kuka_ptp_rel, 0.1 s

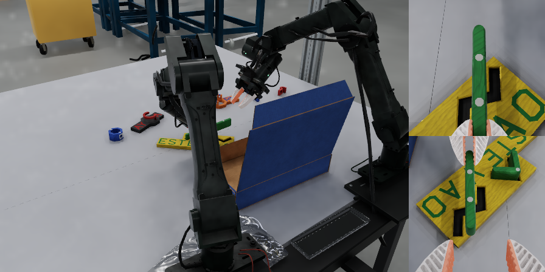R joints 11 123 95 -50 -48 -77, 417 -90 117, 0 75 -66, 100 3 2, 35. L joints -15 124 84 -28 45 59, 406 27 72, 4 -74 -67, -100 -5 0, 9. Camera -404 589 625, 71 -48 -51, -56 -83 0

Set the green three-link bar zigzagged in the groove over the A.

R: GRIP(34.9)
L: GRIP(0.0)
